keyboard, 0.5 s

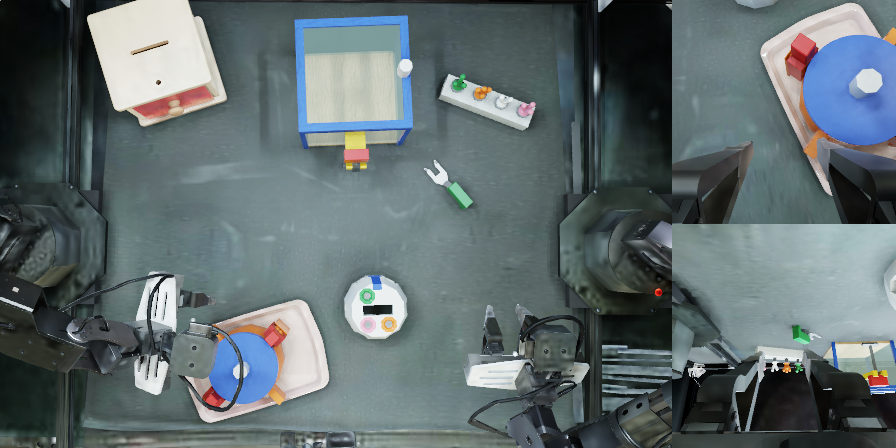R 248 755 -92, -2 68 73, -100 -2 -1, 34. L -184 759 -105, 49 87 -1, -14 7 -99, 47. Camera 870, 0 100 5, 100 0 0

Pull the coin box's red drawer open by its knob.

L> a39 f10 w103 i5 q41 l7
